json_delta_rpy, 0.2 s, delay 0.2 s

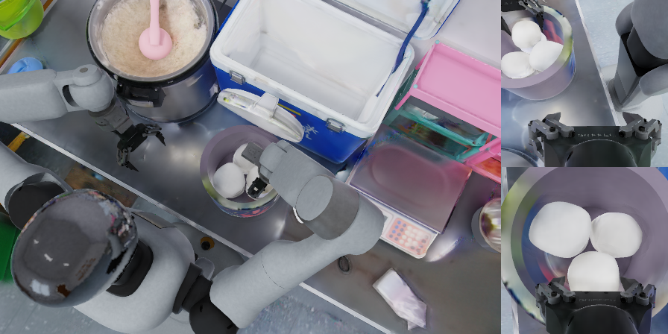R 352 -129 130, 2 16 -99, 100 -10 1, 91. L 235 158 237, -11 -41 -90, -97 24 0, 101. Camera 76 -245 1397, 23 12 -97, 48 -88 0

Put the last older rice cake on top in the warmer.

{"right": {"position": {"x": -1.0, "y": 5.1, "z": 35.0}, "rotation": {"roll": 0.1, "pitch": 0.2, "yaw": 0.0}, "grip": 1.00}, "left": {"grip": 1.00}}
